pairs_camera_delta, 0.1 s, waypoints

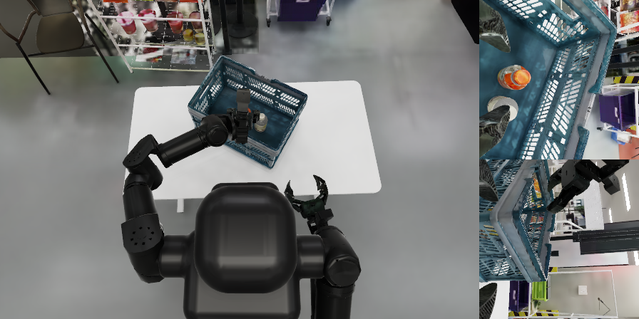R 230 51 1148, -25 -90 35, 97 -22 11, 95. L 18 -204 1239, 6 -42 91, 100 7 -3, 69. Camera 1392, -2 -29 -96

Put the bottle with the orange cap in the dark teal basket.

L: position x=-3 y=+26 z=-42 rotation rx=+3.4 ry=+0.9 rz=+0.4 grip=+25
